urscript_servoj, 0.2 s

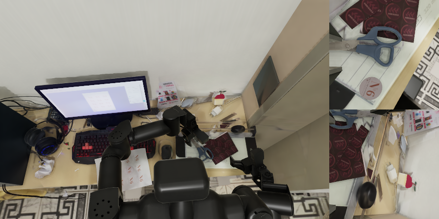R joints 57 -8 -43 -159 -22 49 32, 251 -341 151, 78 19 -60, 25 -97 2, 107. L joints -66 8 -88 -82 -2 14 -79, 345 -124 75, -31 -20 -93, -54 84 0, 40. Camera 28 35 1166, 44 -1 -90, -6 -100 -2
servoj([0.9922, -0.1472, -0.7445, -2.7758, -0.3802, 0.8625, 0.5525]) # right
rq_move(0) # right
servoj([-1.1520, 0.1329, -1.5322, -1.4260, -0.0273, 0.2440, -1.3703]) # left
rq_move(160) # left

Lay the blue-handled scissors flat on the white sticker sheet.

servoj([-1.1519, 0.1282, -1.5320, -1.4244, -0.0269, 0.2472, -1.3702]) # left
rq_move(163) # left
